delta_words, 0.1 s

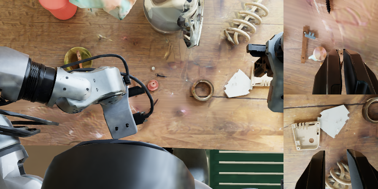R 215 563 65, -1 98 -19, -100 0 9, 19. L -60 666 29, 0 100 -5, -96 -1 -29, 5. Camera 705, -1 100 4, 100 1 0

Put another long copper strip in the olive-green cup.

R right 0 tipaway 0 close 1 L left 15 up 26 away 12 tipnear 6 ccw 10 tipright 3 close 5
